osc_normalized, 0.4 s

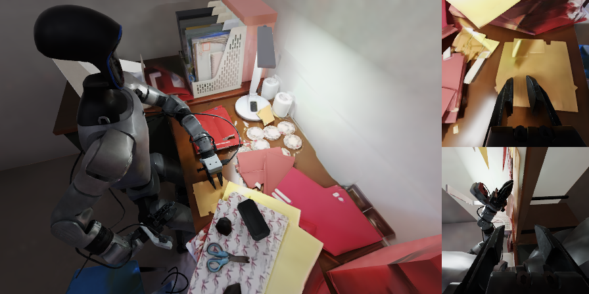R 62 -164 7, 86 50 -8, -10 0 -100, 47. L 230 -134 12, 8 -74 -67, -100 -8 -4, 18. Camera 150 -427 647, 18 57 -80, 95 -30 0

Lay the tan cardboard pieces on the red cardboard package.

[0.000, 0.000, 0.000, 0.000, 0.000, 0.000, -0.11, -0.134, 0.054, 0.000, -0.001, -0.002, -0.005, 0.57]
